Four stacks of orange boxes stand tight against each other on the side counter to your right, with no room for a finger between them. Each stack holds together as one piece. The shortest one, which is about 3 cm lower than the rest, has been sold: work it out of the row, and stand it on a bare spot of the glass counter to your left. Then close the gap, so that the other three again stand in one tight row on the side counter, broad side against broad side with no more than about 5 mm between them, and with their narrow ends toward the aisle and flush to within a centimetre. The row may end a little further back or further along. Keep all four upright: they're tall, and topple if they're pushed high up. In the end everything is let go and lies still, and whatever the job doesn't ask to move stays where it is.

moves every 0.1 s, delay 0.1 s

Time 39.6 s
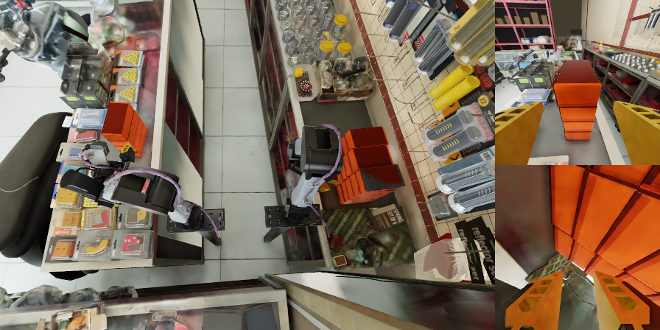C570 R590741318585543470551419530037 L392705344504510599600500496092

R487498496494503504500
R487498496494503504500
R487497496494503504500
R489498494494503504500
R491499492493503504500
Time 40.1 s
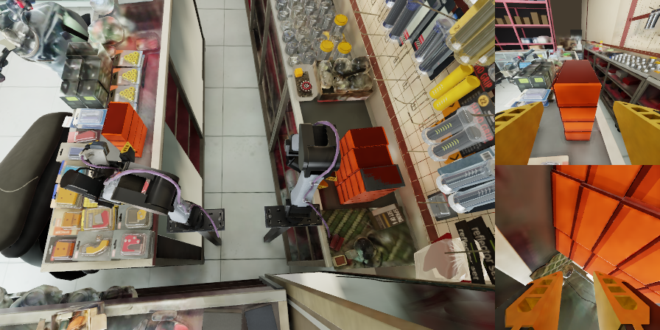C570 R587740320585543469551419529037 L392705344504510599600500496092

R493500490493503504500
R493501491493503504500
R493501491494502504500
R493501492494502504500
R493501492494502504500
R493501492494502504500
R493501492494502504500
R493501492494502504500
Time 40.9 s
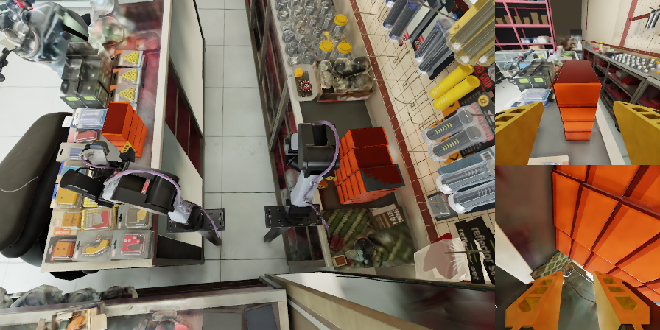C570 R587740320585543469552420529037 L392705344504510599600500496092

R494501492495502503500
R496501494496502502500
R498500496497502501500
R499500498
hold
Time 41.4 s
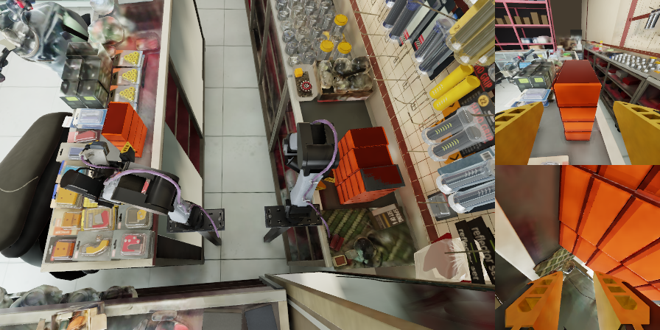C570 R585740318583544466554422532037 L392705344504510599600500496092

hold
hold
hold
hold
hold
hold
